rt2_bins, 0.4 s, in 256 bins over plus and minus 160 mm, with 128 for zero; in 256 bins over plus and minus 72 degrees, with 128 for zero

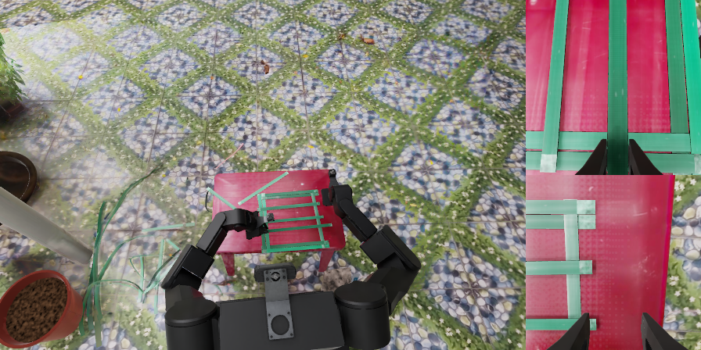R 490 -284 99, 35 0 -94, -1 -100 0, 33. L 397 -3 54, 1 -59 -80, -100 0 -1, 13. Camera -86 28 1245, 53 -3 -85, -9 -100 -2

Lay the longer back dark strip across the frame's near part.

0 128 128 128 128 128 128 168 128 128 113 128 128 128 255
